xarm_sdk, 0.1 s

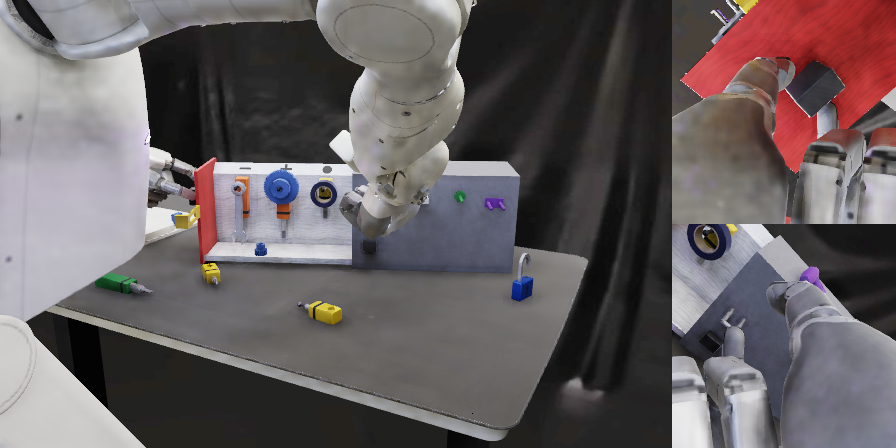R 427 -285 167, 65 76 0, 0 -1 100, 34, tips -45 -78 197, -41 -118 196, -23 -77 97, -3 -80 91, 15 -86 82. L 433 68 115, 23 -80 -55, 94 33 -9, 36, tips -44 76 198, -43 120 198, -20 77 100, 0 78 93, 19 82 85. Camera -416 -695 397, 84 46 -29, 48 -87 0
right.set_servo_cartesian([427.1, -285.0, 167.0, 89.7, -0.2, 139.3])
right.set_gripper_position(303)
right.move_thumb(-44.9, -78.1, 197.5)
right.move_index(-41.4, -117.9, 195.7)
right.move_middle(-23.0, -77.3, 97.5)
right.move_ring(-2.8, -79.7, 90.9)
right.move_little(14.9, -86.5, 81.6)
left.set_servo_cartesian([432.8, 67.6, 115.3, -171.0, 56.2, 116.6])
left.set_gripper_position(318)
left.move_thumb(-44.5, 76.4, 198.5)
left.move_index(-42.7, 119.8, 198.1)
left.move_middle(-20.3, 76.6, 99.8)
left.move_ring(0.1, 78.4, 93.4)
left.move_little(19.3, 82.4, 85.1)

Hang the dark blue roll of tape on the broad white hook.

right.set_servo_cartesian([427.0, -284.7, 167.2, 89.8, -0.2, 139.3])
right.set_gripper_position(326)
right.move_thumb(-44.9, -78.2, 197.5)
right.move_index(-41.3, -117.5, 195.6)
left.set_servo_cartesian([431.3, 72.5, 118.2, -171.0, 56.2, 116.7])
left.set_gripper_position(350)
left.move_thumb(-44.2, 77.0, 198.3)
left.move_index(-42.5, 119.2, 198.0)
